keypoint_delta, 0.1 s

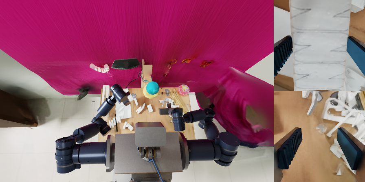R 252 1193 294, -1 94 33, 100 0 3, 45. L -80 1196 385, 19 98 8, 49 -3 -87, 63. Camera 1276, 1 93 36, 100 -1 0

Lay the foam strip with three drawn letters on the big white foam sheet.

R500500500504500500495500500 L466516529496502510502500497
